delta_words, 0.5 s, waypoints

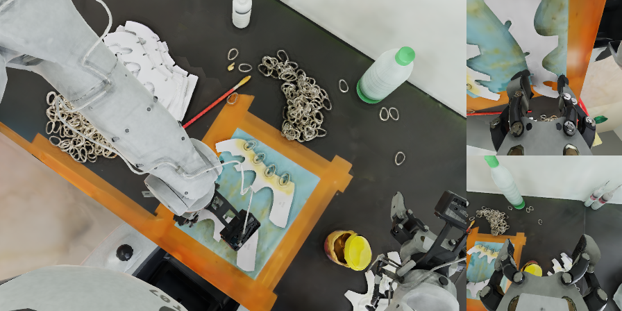R 327 716 20, 38 57 72, 88 0 -47, 120. L -68 889 26, 3 98 -18, -67 -12 -73, 49. Camera 927, 0 99 15, 100 0 0

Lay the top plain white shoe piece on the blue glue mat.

L right 2 down 15 near 2 tipaway 0 close 43
